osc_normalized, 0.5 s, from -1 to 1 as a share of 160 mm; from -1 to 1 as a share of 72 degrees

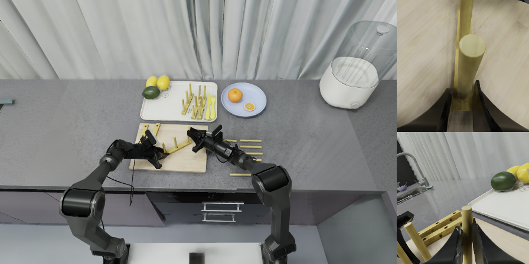R 429 15 96, 55 83 0, 79 -52 -33, 8. L 363 131 34, 35 -58 -73, -86 -51 0, 18. Camera -137 -38 942, 56 2 -83, 0 -100 -3

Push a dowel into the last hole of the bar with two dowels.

[0.000, -0.001, -0.010, -0.002, 0.002, 0.000, 1.00, 0.000, 0.000, 0.000, 0.000, 0.000, 0.000, 1.00]
